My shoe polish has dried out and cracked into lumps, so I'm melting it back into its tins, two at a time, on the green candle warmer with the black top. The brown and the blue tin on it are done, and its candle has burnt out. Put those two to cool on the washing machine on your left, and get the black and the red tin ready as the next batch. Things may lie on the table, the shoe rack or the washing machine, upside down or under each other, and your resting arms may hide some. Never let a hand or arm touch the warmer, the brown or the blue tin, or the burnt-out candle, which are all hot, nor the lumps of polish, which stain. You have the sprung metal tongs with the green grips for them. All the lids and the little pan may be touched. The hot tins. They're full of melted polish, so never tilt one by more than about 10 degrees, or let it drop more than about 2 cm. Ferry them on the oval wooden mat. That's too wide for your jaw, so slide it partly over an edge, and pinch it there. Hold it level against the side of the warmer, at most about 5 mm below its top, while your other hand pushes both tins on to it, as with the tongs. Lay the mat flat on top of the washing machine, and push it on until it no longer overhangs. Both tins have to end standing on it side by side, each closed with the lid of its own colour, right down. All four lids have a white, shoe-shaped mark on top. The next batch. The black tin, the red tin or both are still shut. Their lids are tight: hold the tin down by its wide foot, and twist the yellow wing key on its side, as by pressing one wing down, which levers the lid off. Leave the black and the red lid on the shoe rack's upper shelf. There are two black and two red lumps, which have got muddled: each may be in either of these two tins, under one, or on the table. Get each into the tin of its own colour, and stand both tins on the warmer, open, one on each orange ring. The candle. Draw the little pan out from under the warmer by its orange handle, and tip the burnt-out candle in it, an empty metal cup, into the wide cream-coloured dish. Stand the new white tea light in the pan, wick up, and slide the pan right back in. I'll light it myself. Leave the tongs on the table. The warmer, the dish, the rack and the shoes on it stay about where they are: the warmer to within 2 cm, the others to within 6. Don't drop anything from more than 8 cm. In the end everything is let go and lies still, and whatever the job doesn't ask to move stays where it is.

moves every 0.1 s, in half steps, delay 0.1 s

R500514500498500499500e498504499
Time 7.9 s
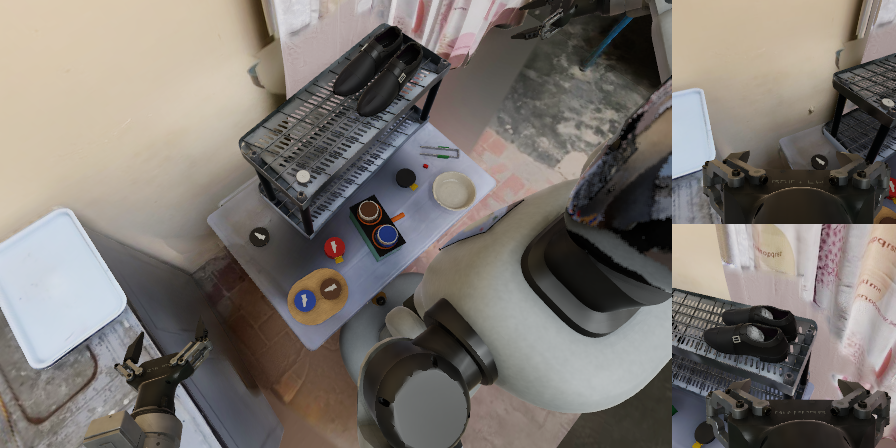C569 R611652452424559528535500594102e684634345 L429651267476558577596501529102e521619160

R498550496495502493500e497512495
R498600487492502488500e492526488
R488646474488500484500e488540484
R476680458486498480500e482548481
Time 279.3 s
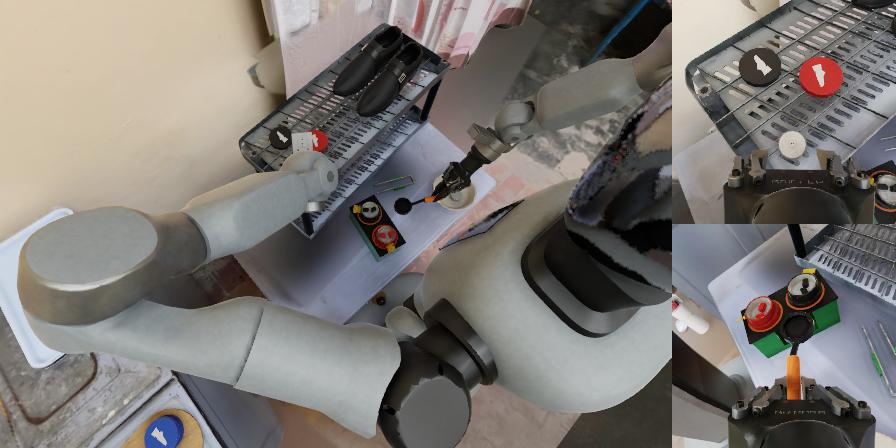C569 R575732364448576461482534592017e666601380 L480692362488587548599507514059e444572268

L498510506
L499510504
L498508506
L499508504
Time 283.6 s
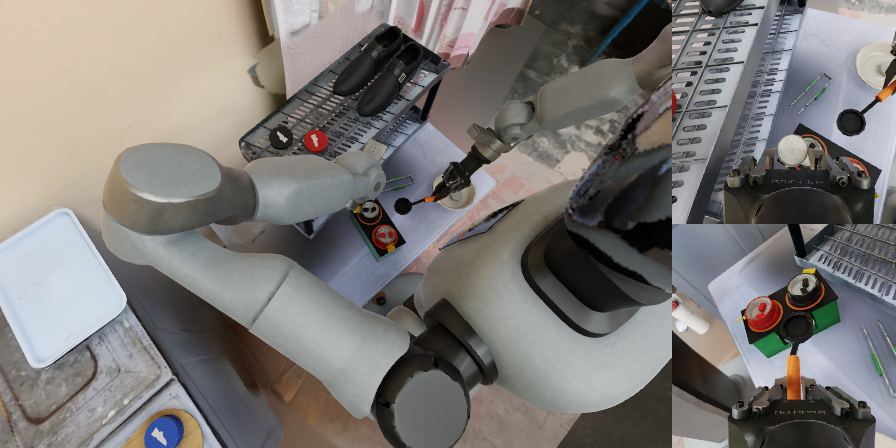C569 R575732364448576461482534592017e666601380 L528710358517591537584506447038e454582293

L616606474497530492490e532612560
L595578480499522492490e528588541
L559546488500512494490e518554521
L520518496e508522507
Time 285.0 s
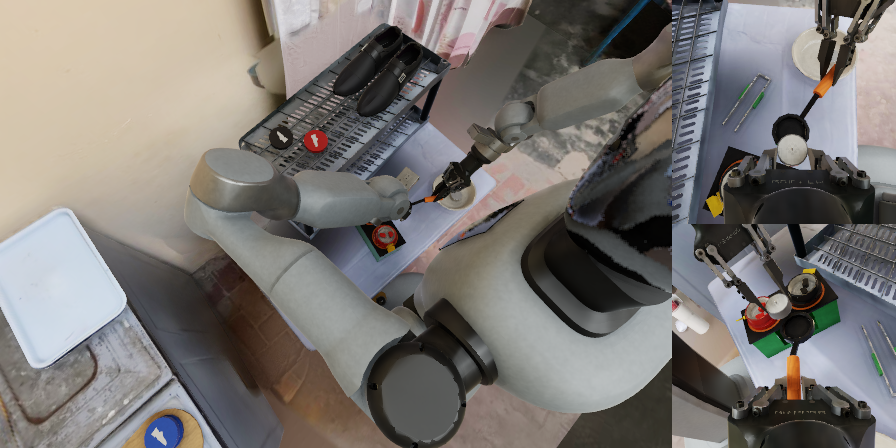C569 R575732364448576461482535592017e666601380 L550727354528591531574500433038e462602306

L508508515e523486523
L507506517
L504508514
L508508512
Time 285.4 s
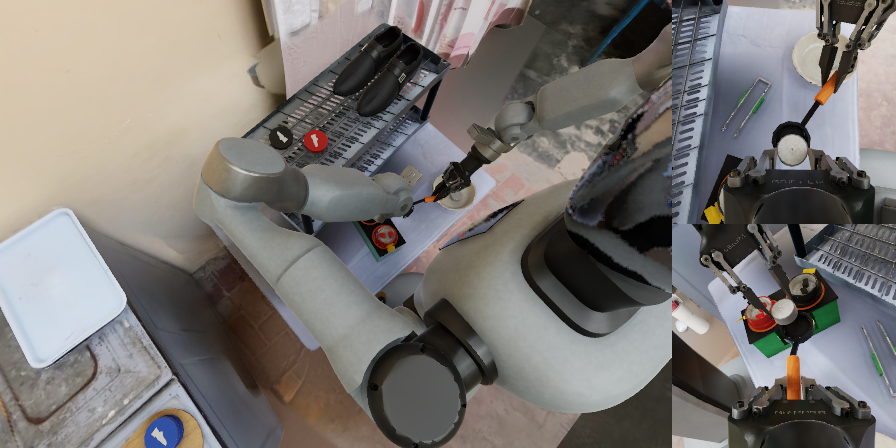C569 R575732364448576461482535592017e666601380 L552729357528591532574500433038e465601309

L509506511
L506504511
L505504510
L505504510
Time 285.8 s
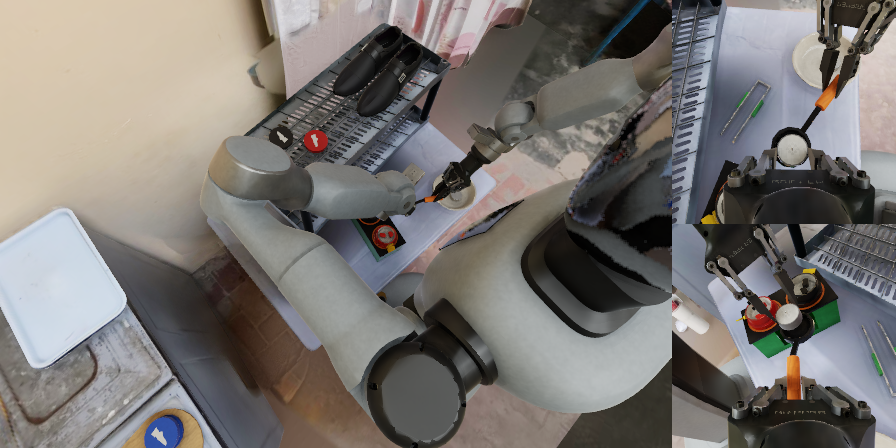C569 R575732364448576461482535592017e666601380 L553729359528591532574500433038e467602311

L503508505
L503510503
L500510503
L500510503
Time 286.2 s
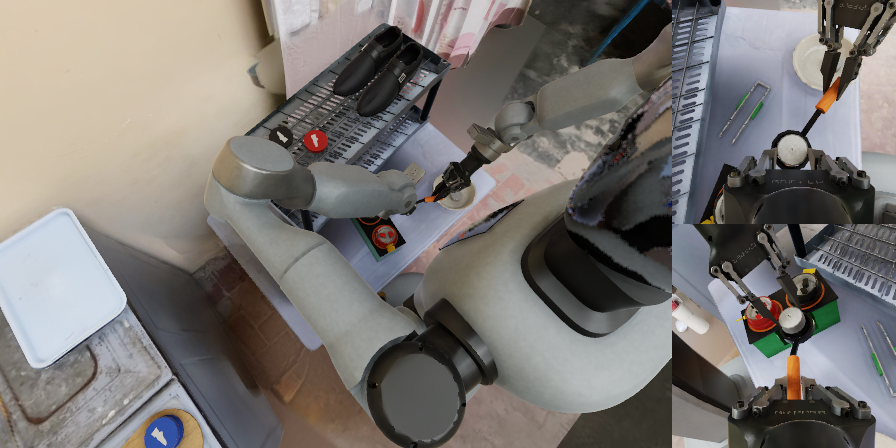C569 R575732364448576461482535592017e666601380 L554731359528591532574500433038e467604311

L500512503
L500512503
L499508502
L499508502
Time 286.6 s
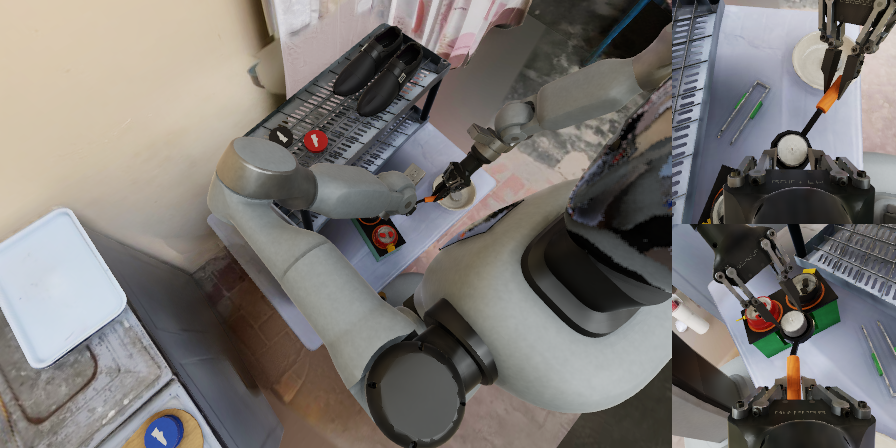C569 R575732364448576461482535592017e666601380 L554732360528591532574500433038e468605312

L499510502
L499512502
L499508502
L499504502
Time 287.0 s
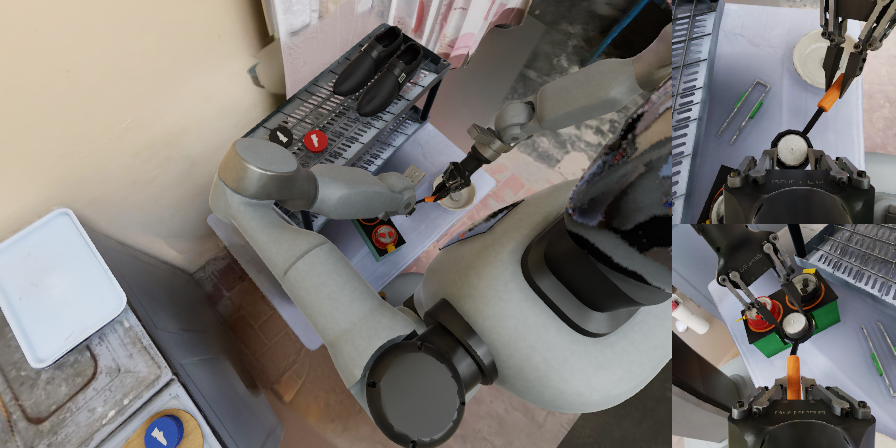C569 R575732364448576461482535592017e666601380 L555734360528591532574500433038e468606312

hold
hold
hold
L499502502500500500514
L500502500500500500514
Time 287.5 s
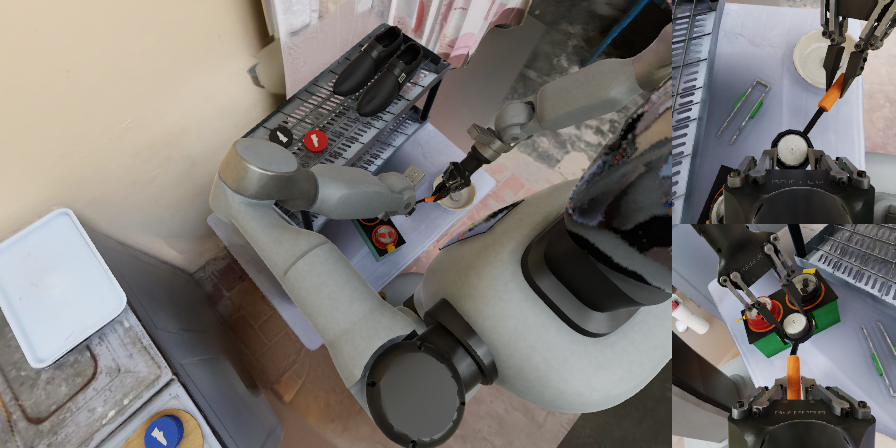C569 R575732364448576461482535592017e666601380 L554734360528591532574500433039e468606312

L498502499500500500511
hold
hold
hold
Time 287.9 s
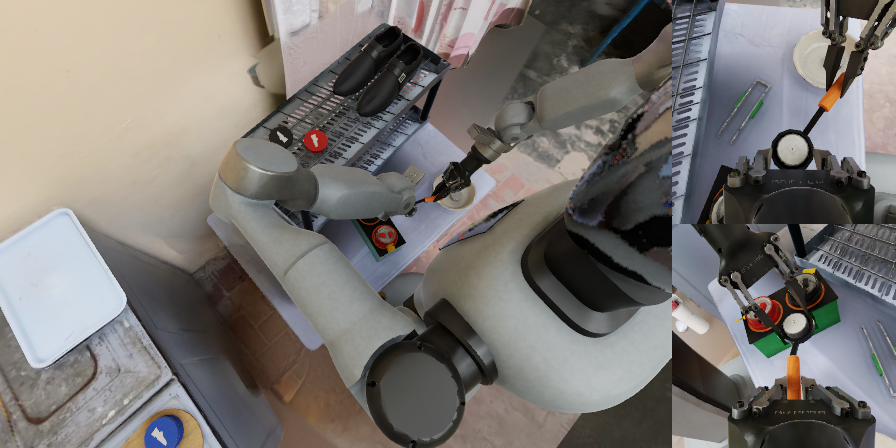C569 R575732364448576461482535592017e666601380 L554734360528591532574500433050e468605312

hold
L498488499
L497476497
L498478499
L501478498
L500474497
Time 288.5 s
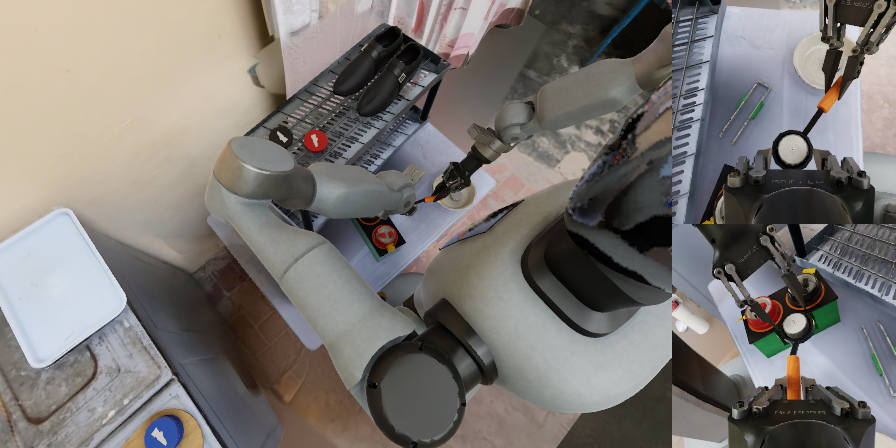C569 R575732364448576461482535592017e666601380 L554731359528591531574500433050e467603311

L497466500
L497468497
L497468497
L498468496
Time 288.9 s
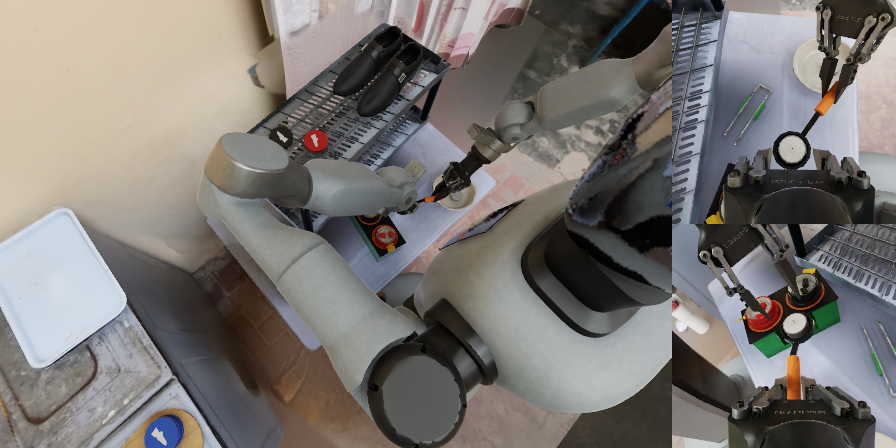C569 R575732364448576461482535592017e666601380 L553724359528591531574500433050e466599310

L498476499
L500476497
L498472499
L498468499e498468496
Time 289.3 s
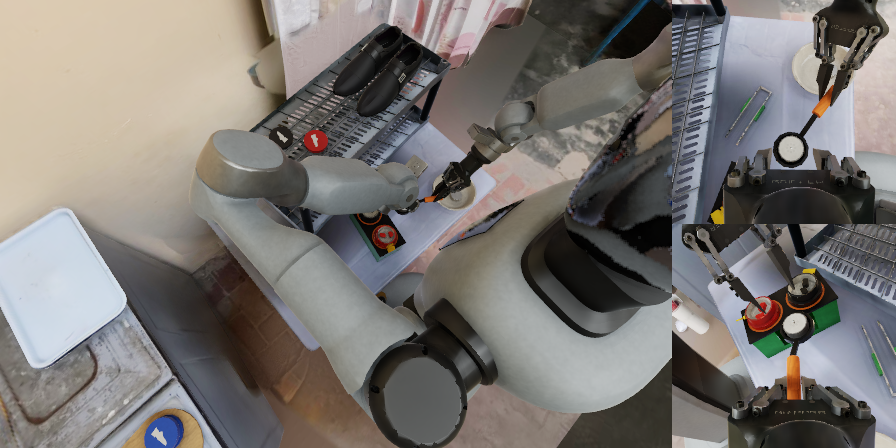C569 R575732364448576461482535592017e666601380 L553720358528591531574500433050e464595309

L498468499e498468496
L498468496
L500468494
L500478497
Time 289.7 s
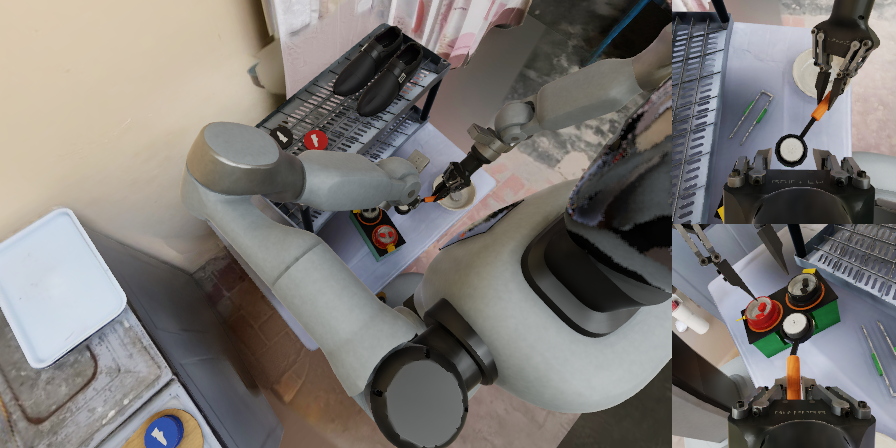C569 R575732364448576461482535592017e666601380 L552714358528591532574500433050e464590308

L498478499
L497472497
L500476500
L501490498
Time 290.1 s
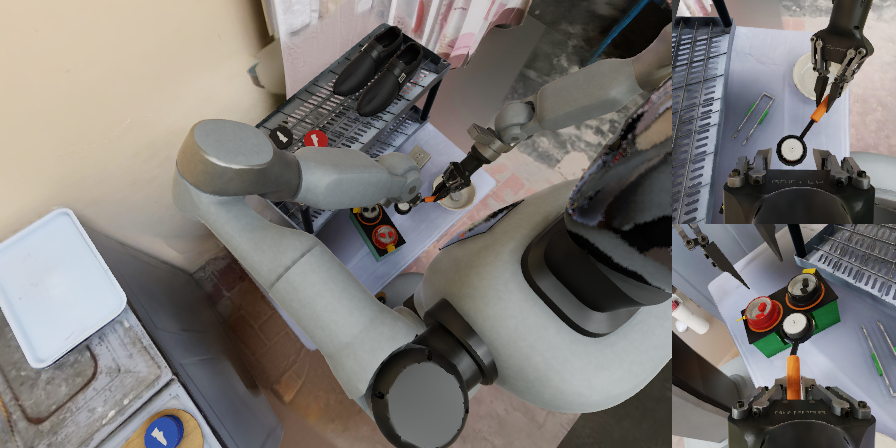C569 R575732364448576461482535592017e666602380 L552709358528591532574500433050e463587306

hold
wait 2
R505510507501496498490e491504508
R511534523501484498490e462514528
R514564542501472498490e430534550
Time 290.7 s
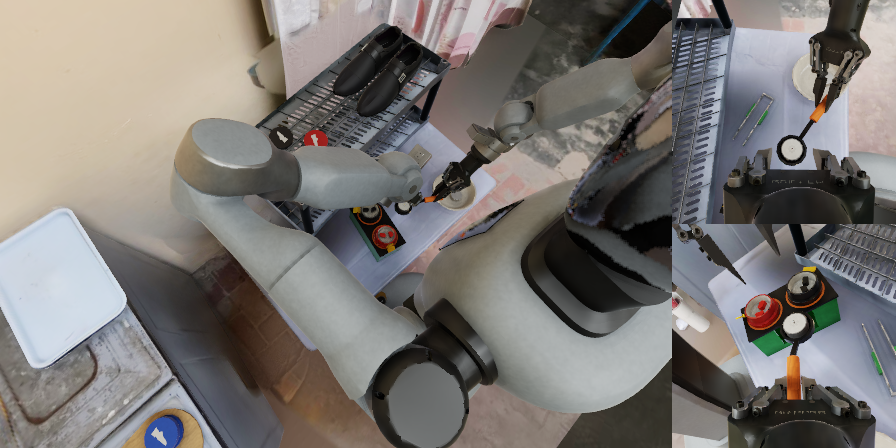C569 R576734365450576458477535591017e661604383 L552709358528591532574500433050e463587306

R507586549503464497490e405554557
R498590536500462500490e401570549
R489578519499468502490e413570533
R492556509499480502490e443552517
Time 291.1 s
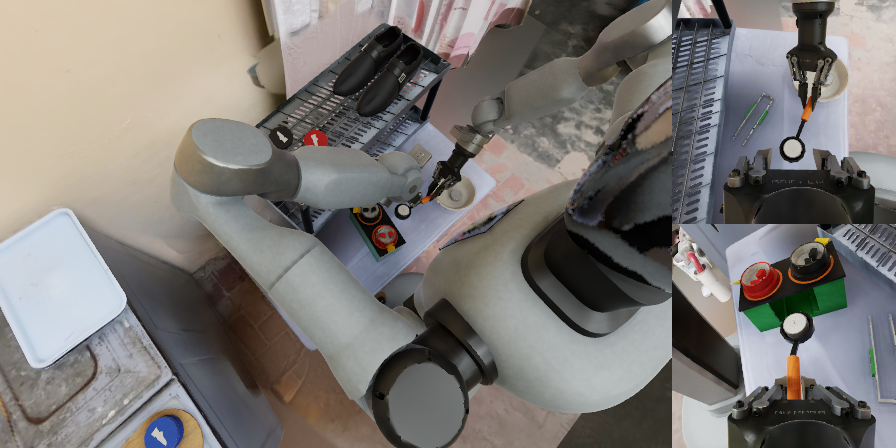C569 R575750371462575447454535582017e647613392 L552709358528591532574500433050e463587306

R497526503500492500490e476524506
R503508503
hold
hold
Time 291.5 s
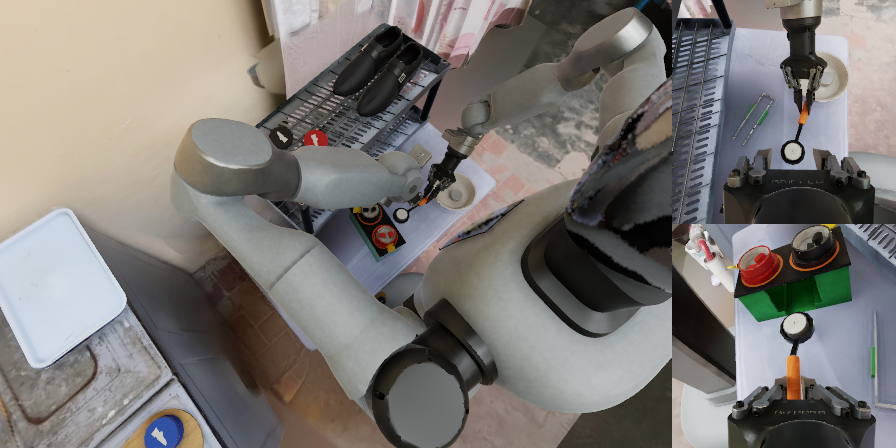C569 R575753371463575445451535580017e641618393 L552709358528591532574500433050e463587306

hold
R494508498
R485518492
R475524483
R469526481499500502490
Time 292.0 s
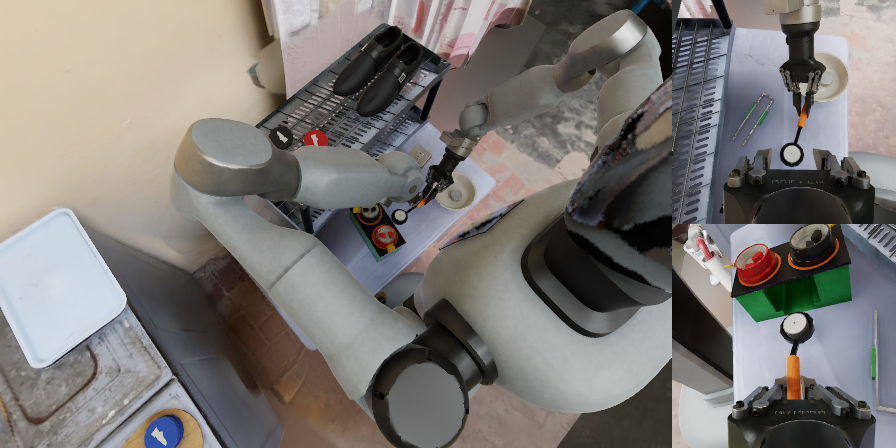C569 R572756370463575446451534580017e639620394 L552709358528591532574500433050e463587306

R462516477
R459508474
R453500472
R452498466
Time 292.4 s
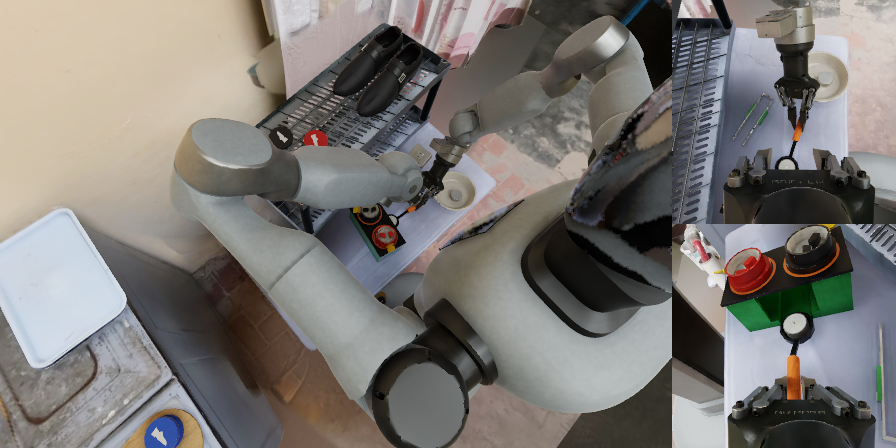C569 R565758366463575446452534580017e634623394 L552709358528591532574500433050e463587306

R454498468
R458498472
R470498479
R478500483
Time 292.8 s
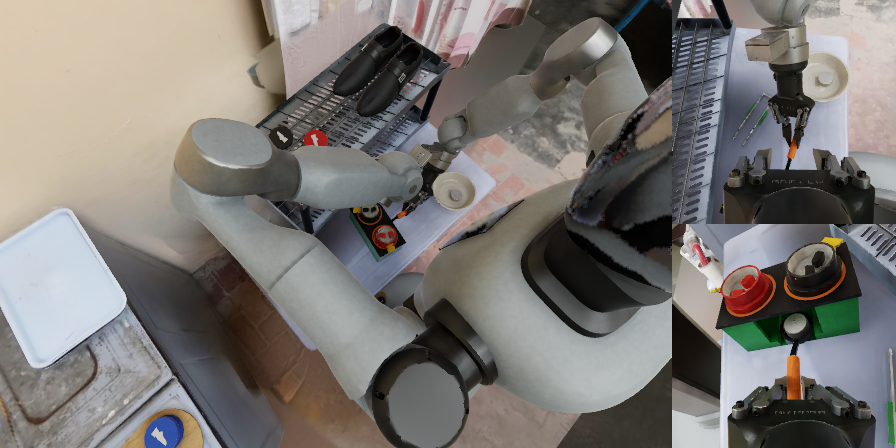C569 R557758361463575445451534580017e631624395 L552709358528591532574500433050e463587306

R479500484
R481500486
R484500488
R486502488
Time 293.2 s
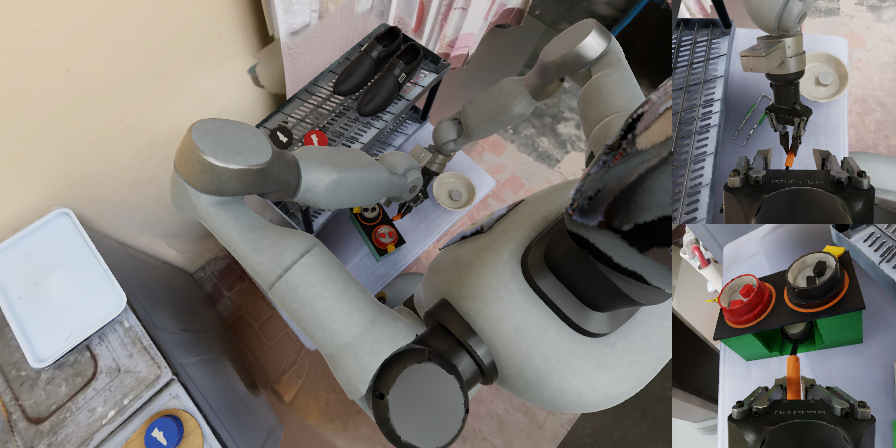C569 R554758359463575445451534580017e628625395 L552709358528591532574500433050e463587306

R488502489
R488500489
R488502489
R489500491
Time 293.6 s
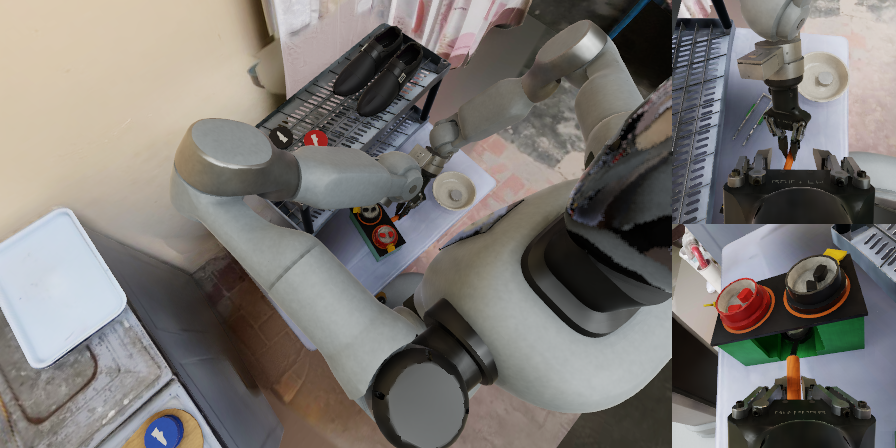C569 R551759358463575445451534580017e627626395 L552709358528591532574500433050e463587306

R495500493
R498500496
R498500496
R498500496
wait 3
R498500499500500500526
R498500499500500500526
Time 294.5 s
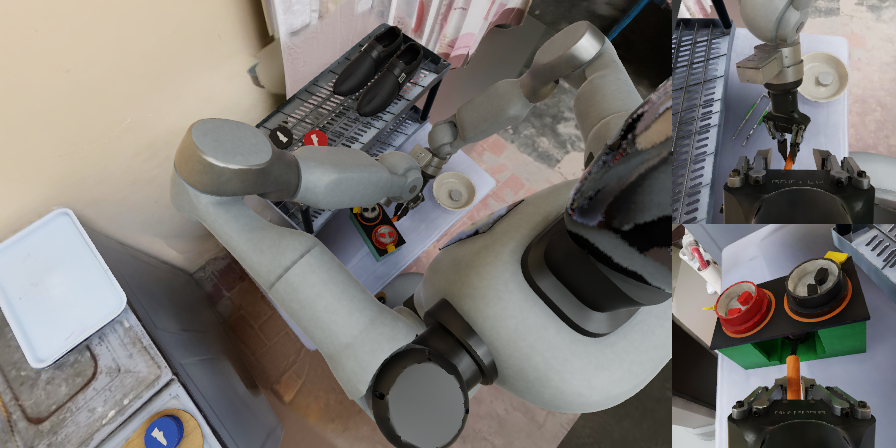C569 R551759357463575445451535580019e627626395 L552709358528591532574500433050e463587306

R500500500500500500522
R503500503500500500507
hold
hold
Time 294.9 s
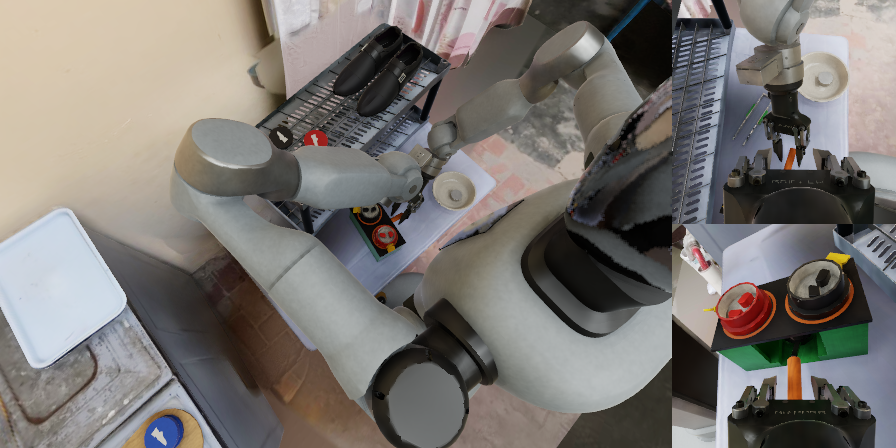C569 R551758356463575445451535580042e627625395 L552709358528591532574500433050e463587306

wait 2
R503490505
R505480510
R510450519
R516428524
R515418529
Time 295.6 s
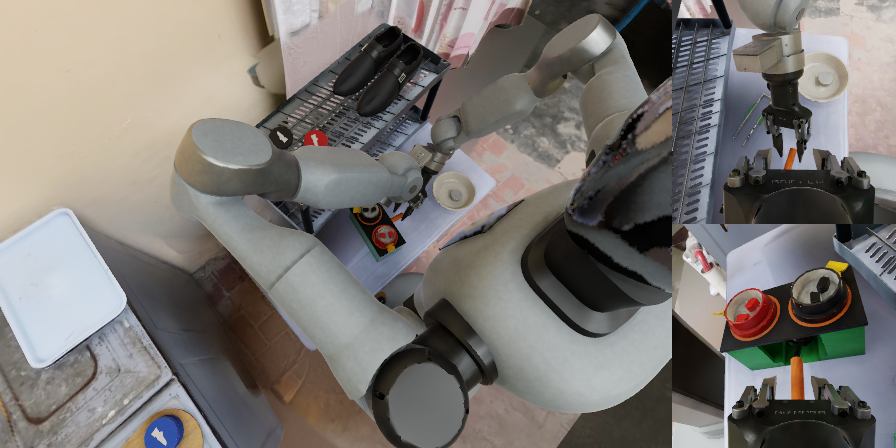C569 R553752359463575445451535580042e631621396 L552709358528591532574500433050e463587306

R514416526
R511438518
R505460512
R505482504
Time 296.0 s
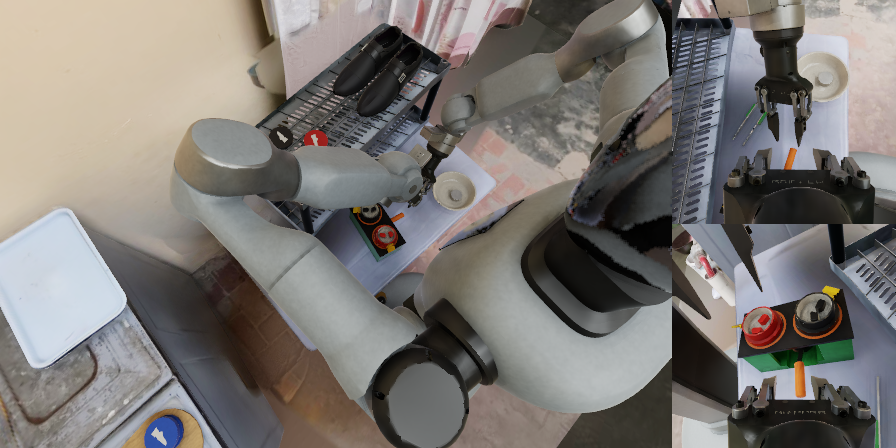C569 R555738363463575445451535580042e639612395 L552709358528591532574500433050e463587306

R500494503
hold
hold
hold
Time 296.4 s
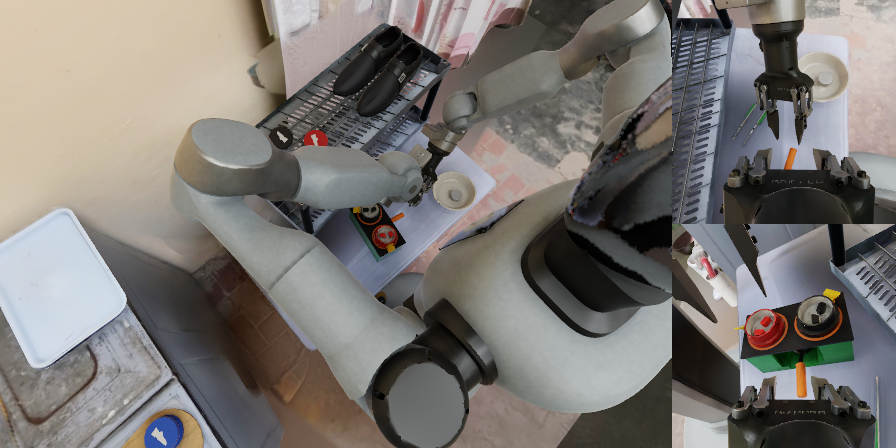C569 R555737364463575445451535580042e640611395 L552709358528591532574500433050e463587306

hold
hold
hold
hold
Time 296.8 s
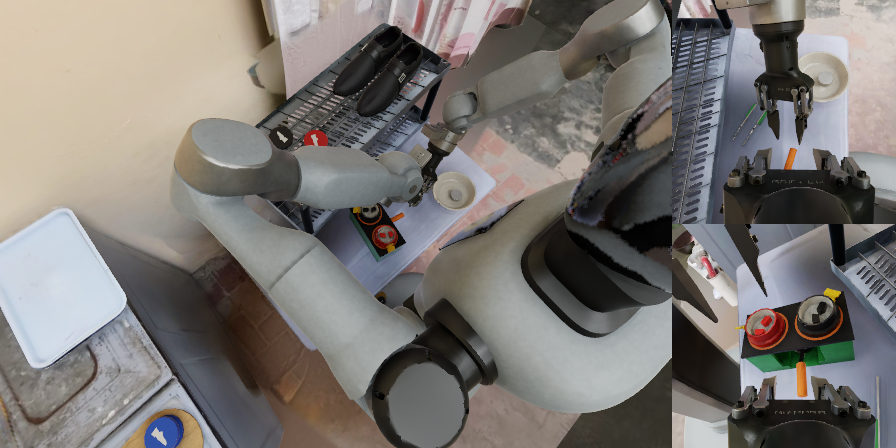C569 R555737364463575445451535580042e640611395 L552709358528591532574500433050e463587306

hold
hold
hold
hold
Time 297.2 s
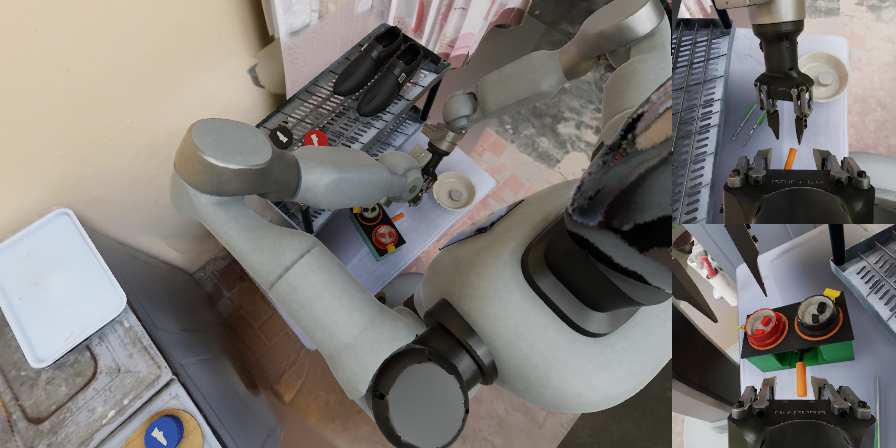C569 R555737364463575445451535580042e640611395 L552709358528591532574500433050e463587306

hold
hold
hold
hold
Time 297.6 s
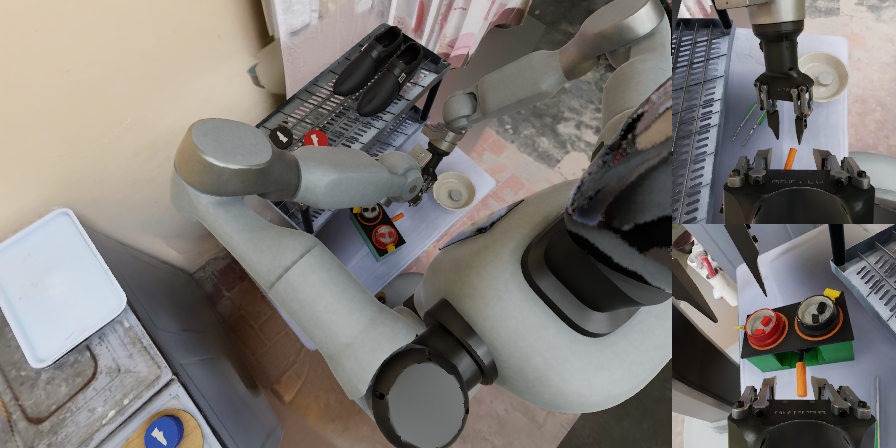C569 R555737364463575445451535580042e640611395 L552709358528591532574500433050e463587306

done
